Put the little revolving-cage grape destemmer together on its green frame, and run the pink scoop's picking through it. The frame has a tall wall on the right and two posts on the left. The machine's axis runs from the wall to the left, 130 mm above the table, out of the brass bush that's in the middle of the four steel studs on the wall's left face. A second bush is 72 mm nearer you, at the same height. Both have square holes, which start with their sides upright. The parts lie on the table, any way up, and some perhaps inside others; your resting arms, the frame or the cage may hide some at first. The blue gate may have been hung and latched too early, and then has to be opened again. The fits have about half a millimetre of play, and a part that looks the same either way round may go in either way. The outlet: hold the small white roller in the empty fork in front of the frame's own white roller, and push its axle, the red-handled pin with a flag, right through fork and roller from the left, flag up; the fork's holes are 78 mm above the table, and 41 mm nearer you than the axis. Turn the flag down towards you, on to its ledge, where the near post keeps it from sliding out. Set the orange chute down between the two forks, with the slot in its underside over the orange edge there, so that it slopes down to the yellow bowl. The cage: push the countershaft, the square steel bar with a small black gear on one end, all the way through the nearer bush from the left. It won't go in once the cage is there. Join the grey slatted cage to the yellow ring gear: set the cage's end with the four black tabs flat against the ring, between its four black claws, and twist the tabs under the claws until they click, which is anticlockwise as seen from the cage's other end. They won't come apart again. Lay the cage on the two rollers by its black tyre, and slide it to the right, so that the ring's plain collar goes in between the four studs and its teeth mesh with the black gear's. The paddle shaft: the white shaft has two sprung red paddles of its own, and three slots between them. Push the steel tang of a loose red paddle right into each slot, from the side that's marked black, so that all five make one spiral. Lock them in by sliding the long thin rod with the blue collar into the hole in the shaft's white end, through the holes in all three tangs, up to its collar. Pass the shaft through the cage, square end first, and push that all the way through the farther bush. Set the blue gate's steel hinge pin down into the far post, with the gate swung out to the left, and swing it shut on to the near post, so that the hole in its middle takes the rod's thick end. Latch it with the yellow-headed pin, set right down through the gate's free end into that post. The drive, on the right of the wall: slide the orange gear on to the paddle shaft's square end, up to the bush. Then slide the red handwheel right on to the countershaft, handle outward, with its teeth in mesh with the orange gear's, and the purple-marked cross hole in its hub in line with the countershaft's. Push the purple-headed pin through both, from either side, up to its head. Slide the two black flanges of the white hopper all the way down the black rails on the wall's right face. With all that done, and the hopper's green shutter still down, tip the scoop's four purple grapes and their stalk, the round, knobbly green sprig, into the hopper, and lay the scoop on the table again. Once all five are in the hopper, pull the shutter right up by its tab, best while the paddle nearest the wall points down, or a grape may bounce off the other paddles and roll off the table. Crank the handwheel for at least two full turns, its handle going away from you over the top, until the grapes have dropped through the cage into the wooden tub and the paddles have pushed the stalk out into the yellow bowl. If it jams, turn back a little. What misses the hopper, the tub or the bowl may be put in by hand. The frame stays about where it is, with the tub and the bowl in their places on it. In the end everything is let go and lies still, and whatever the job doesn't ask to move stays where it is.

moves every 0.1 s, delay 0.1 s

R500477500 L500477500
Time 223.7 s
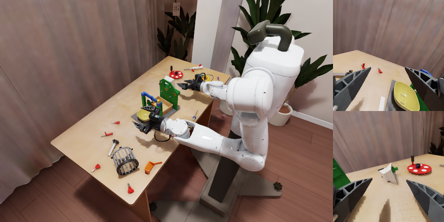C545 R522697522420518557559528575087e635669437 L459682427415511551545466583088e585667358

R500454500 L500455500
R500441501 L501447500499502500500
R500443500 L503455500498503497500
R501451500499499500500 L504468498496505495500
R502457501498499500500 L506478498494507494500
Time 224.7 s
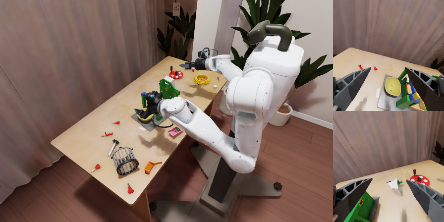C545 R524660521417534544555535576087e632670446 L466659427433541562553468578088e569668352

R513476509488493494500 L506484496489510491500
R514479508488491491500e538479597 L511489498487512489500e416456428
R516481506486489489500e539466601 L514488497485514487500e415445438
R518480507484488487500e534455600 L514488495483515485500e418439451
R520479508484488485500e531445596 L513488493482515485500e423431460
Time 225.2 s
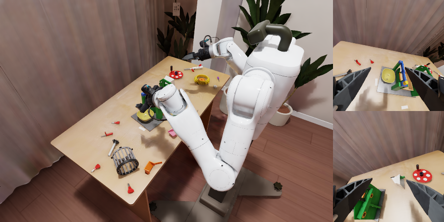C545 R528653523416545529550545574087e637665471 L469654427449556566560468573088e544657333

R522478510485488483500e530433591 L511486492483514486500e431422466
R522479512488489482500e530423582 L509485491484513487500e442418473
R521481514491490482500e527417570 L505485491486511489500e456426485
R518486516495492483500e520420553 L503487493488509491500
R514492516499495485500 L503488495489509491500
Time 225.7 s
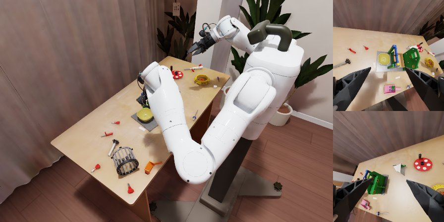C545 R535646525426568502547549573087e648639503 L477648425482580557569469565088e517624320

R511497512501495486500 L500489493489508493500
R510497512502494485500 L496491486487503497500e488431500
R505497508502497491500e496469511 L494493485490503497500e495437499
R504497509504497492500e497465509 L489494479487501500500e500429500
R505500506503498493500 L487494478490501500500e505424501
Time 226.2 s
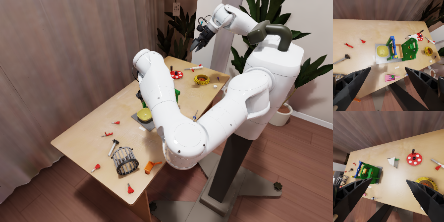C545 R540644529443582497550537578087e647615515 L480646425495588547574472561088e509602322

R507499510504497490500 L482494470486501501500e511408507
R507501509507498487500 L473496458481499505500e517400512
R508500510505496489500e495457505 L470495456483497506500e519413509
R504497509505497491500e494449502 L462494446481494509500e523421508
R507498511503496493500e498442498 L464493452486493508500e523440504
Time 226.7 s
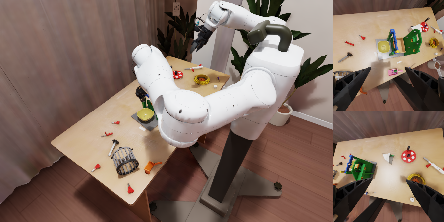C545 R541645531457590500551524583087e643600518 L478648420497595532578482560088e509580327

R508497513503496493500e497435494 L472492464490494507500e518460503
R512497516505497491500e493429491 L482496477492497506500
R517497521507498489500e491429488 L490501485492500505500
R519496525507499489500e490434486 L491502486493500504500e505483509
R518495525507500490500e490446486 L492501489494500503500e506481510
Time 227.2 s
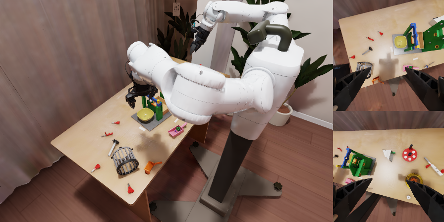C545 R541647531466594500546517587087e639582517 L469647408486598517576499565088e514565329

R513495519506501493500e491465489 L493500490495499503500
R506498508504500496500 L494500493496499502500
R504501505503498494500 L497500496
R505501506504497491500e476467487 L499500498e507484509
R506501509506497490500 Le508481511
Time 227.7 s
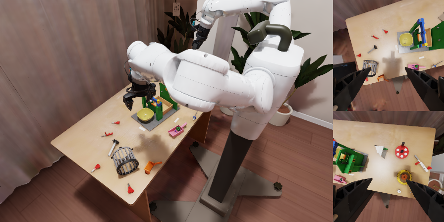C545 R545646537478597506545504589087e633566512 L468647405484598512575504566088e515560333

R505501507505497492500 L498499497
R503501503502498496500e488486492 L499500498
R502500502 Le503495503
R500499502 Le503494504
hold
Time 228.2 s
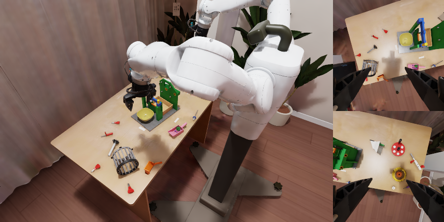C545 R547646538485598510543498590087e626558508 L467647404484598511575505566088e517556335

hold
hold
hold
hold
hold
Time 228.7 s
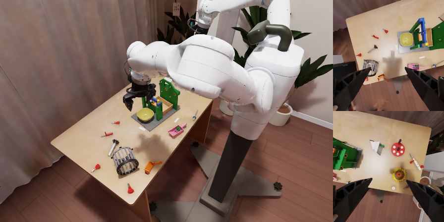C545 R547646538485598510543497590087e626558508 L467647404483598511575505566088e517555336

hold
L506506513502497502460
L512512525504493504460
L518516526503493504460
L518516526503493504478e499487527
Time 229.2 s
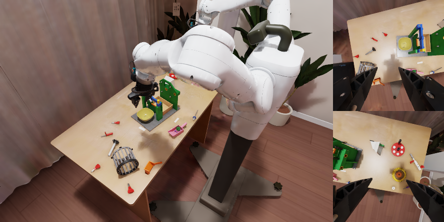C545 R547646538485598510543497590087e626558508 L470650411478597514570505571049e517552341

L518515528503492503491e497490528
L517515527503493503500
L518516528503493503500
L519517528503492503500
L518516528503493504500e484511523
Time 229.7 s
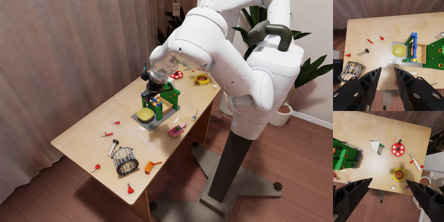C545 R547646538485598510543497590087e626558508 L477657426468593517557504582034e515549354

L519516528503493503500e480518520
L521517530505493502500
L518515527504494503500
L513511516501497501500e485519511
L510509513501497501500e482524504
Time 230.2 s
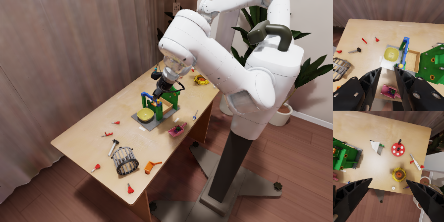C545 R547646538485598510543497590087e626558508 L484663439459589518546503589034e509554367

L509508515503495501500
L510508515502497500500
L507506512502497501500e489519506
L505504509501497501500e486523501
L507506508501498499500
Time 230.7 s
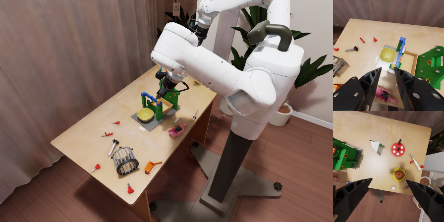C545 R547646538485598510543497590087e626558508 L488666445455587518540502592034e503563371

L504504508502498500500
L503503507e492517501
L503503506501498501500e490522499
L504504506
L503503504
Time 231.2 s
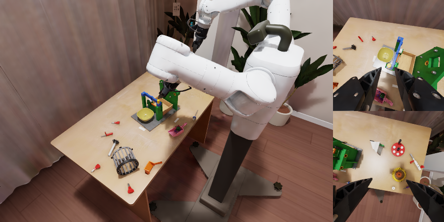C545 R547646538485598510543497590087e626558508 L490668449453587518537500593034e499571372

Le498506499
Le498505498
hold
hold
hold
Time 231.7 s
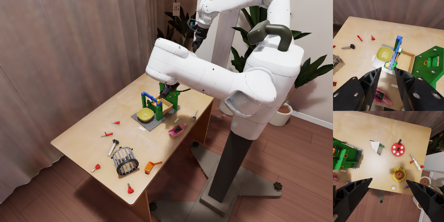C545 R547646538485598510543497590087e626558508 L490668449453587518536500593034e498573373

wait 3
L496508501500500500492
L493514502500500500492
L493514501500500500495e494518499
L495511501e493519498
L497511501
L496509501
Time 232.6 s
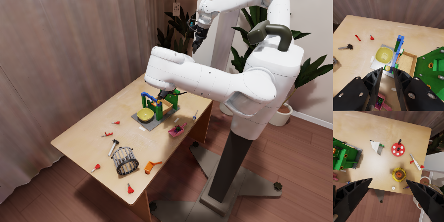C545 R547646538485598510543497590087e626558508 L487674450453586519536499593026e496579373

L497506501
L498506501
L498506501e497511500
L497507501e497513499
L497507501
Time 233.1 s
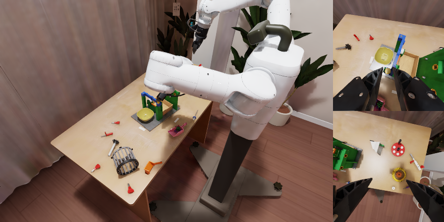C545 R547646538485598510543497590087e626558508 L485677451453586519536500593026e495582373

L498504501
L499502501
hold
hold
hold
L500500500500500500474
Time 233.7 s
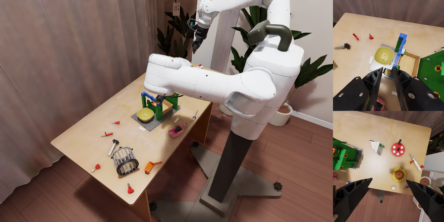C545 R547646538485598510543497590087e626558508 L485678451454587519536499593026e495583373

L500500500500500500474
L500500500500500500486
L500500500500500500486
L500500500500500500486
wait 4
L500497500
L500494500
L500492500
L500492500
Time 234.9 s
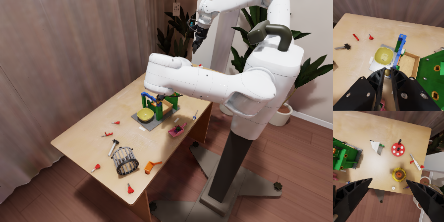C545 R547646538485598510543497590087e626558508 L485677451454587518536500593015e495583373

L500492501
L500491501499500500490
L500490501e499503497
L500491501e499504496
L499494499
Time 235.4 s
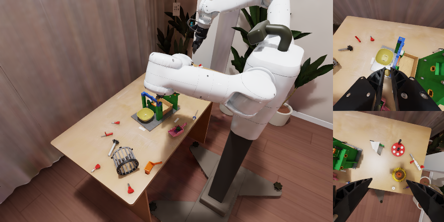C545 R547646538485598510543497590087e626558508 L485673451453587517536501593015e495582372

L497495497500501501490
L495497496500502501490
L494499495
L495499496501501500490
L495499496501502500490
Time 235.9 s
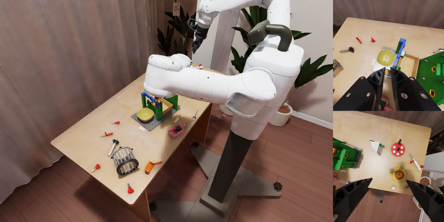C545 R547646538485598510543497590087e626558508 L483672449453587518538501592015e495582369

L494499495
L495499496500501500490
L498499498
hold
hold
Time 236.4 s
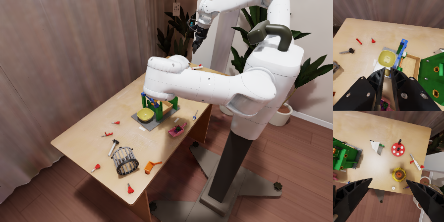C545 R547646538485598510543497590087e626558508 L481672448454587520540500592015e495582364

hold
L487499493500504500490
L474500485500508500490
L477499487500504501490
L476498491500504501490
L471499492500508500490
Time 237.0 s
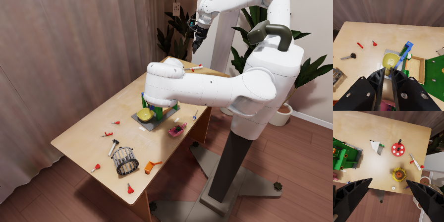C545 R547646538485598510543497590087e626558508 L474672444457587524550501586015e495582357

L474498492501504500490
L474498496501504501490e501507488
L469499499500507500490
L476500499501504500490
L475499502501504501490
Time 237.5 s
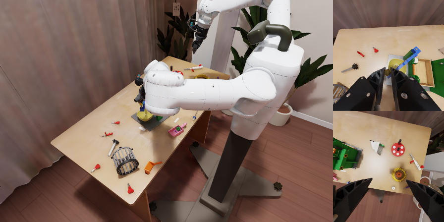C545 R547646538485598510543497590087e626558508 L461672441459587529559501581015e496584352

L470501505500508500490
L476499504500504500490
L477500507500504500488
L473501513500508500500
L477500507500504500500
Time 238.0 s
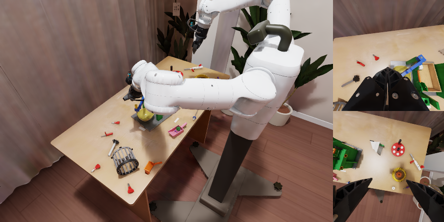C545 R547646538485598510543497590087e626558508 L447672445463586535569500572000e495585354

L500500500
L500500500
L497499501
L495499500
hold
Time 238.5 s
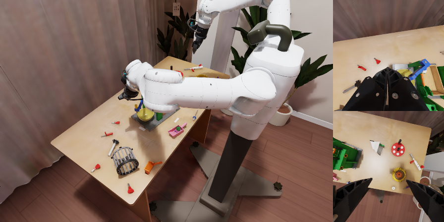C545 R547646538485598510543497590087e626558508 L445672445464586535569500572000e495585355

hold
L510498497500492500534
L521496493500485500534
L527495494500486500524
L521494495501488500506
L517495496501490499500
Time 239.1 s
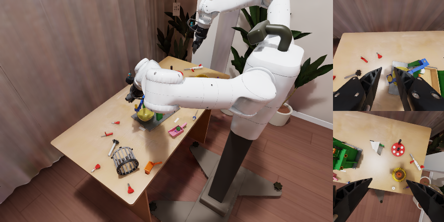C545 R547646538485598510543497590087e626558508 L451671442457586527554501584033e495584354

L510497498500494499500
L508497499500496500500
L508497498500495500500
L510498498500495500500
L508497499501495500500e499504499
